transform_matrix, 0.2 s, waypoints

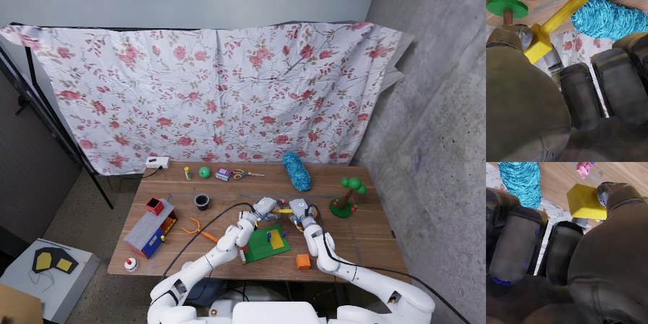R 534 -169 206, 33 -2 -94, -93 16 -33, 14, tips -53 -157 226, -53 -179 227, -26 -142 131, -7 -150 124, 12 -154 121. L 545 -130 187, 18 -59 -78, 95 -10 29, 15, tips -50 153 224, -51 176 225, -20 146 129, -1 149 124, 18 153 119. Camera -65 66 1251, 66 -1 -75, 0 -100 0
right matrix: -0.156 -0.932 0.326 0.534 -0.987 0.157 -0.023 -0.169 -0.030 -0.326 -0.945 0.206; gripper: 0.014; thumb: -0.053 -0.157 0.226; index: -0.053 -0.179 0.227; middle: -0.026 -0.142 0.131; ring: -0.007 -0.150 0.124; little: 0.012 -0.154 0.121
left matrix: 0.255 0.951 0.177 0.545 0.797 -0.103 -0.595 -0.130 -0.547 0.293 -0.784 0.187; gripper: 0.015; thumb: -0.050 0.153 0.224; index: -0.051 0.176 0.225; middle: -0.020 0.146 0.129; ring: -0.001 0.149 0.124; little: 0.018 0.153 0.119

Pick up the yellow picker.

right matrix: -0.156 -0.933 0.325 0.533 -0.987 0.157 -0.023 -0.169 -0.029 -0.325 -0.945 0.206; gripper: 0.000; index: -0.053 -0.178 0.227
left matrix: 0.255 0.951 0.177 0.544 0.796 -0.102 -0.596 -0.129 -0.549 0.293 -0.783 0.187; gripper: 0.000
